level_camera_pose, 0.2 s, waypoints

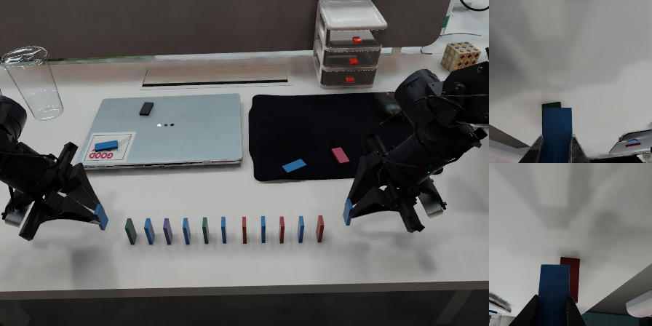R 157 457 394, -55 83 2, 8 8 -99, 19. L -248 459 394, 55 83 4, 7 -9 99, 19. Camera 520, -2 68 74, 100 3 0
R539614349445583502508508401019 L438615348555583504507491599019

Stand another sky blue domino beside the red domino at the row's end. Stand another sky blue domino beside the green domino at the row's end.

R539617347443582499504502400000 L439617347558581501502498600000
